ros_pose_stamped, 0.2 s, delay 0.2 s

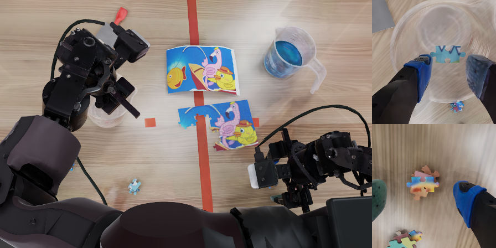R 160 -124 12, -3 22 -98, 99 15 0, 53. L 311 195 100, 15 -14 -98, -71 -70 0, 27. Camera 2 199 853, 31 -18 -93, -6 -98 17
right_pose: {position: {x: 0.1599, y: -0.1239, z: 0.0125}, orientation: {x: -0.649, y: -0.752, z: -0.072, w: 0.084}}
right_gripper: {position: 0.0531}
left_pose: {position: {x: 0.3109, y: 0.1947, z: 0.1000}, orientation: {x: 0.918, y: -0.383, z: 0.095, w: 0.039}}
left_gripper: {position: 0.0270}

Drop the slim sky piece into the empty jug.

right_pose: {position: {x: 0.1617, y: -0.1251, z: 0.0105}, orientation: {x: -0.652, y: -0.750, z: -0.070, w: 0.081}}
right_gripper: {position: 0.0541}
left_pose: {position: {x: 0.3092, y: 0.1922, z: 0.0883}, orientation: {x: 0.916, y: -0.389, z: 0.093, w: 0.041}}
left_gripper: {position: 0.0245}
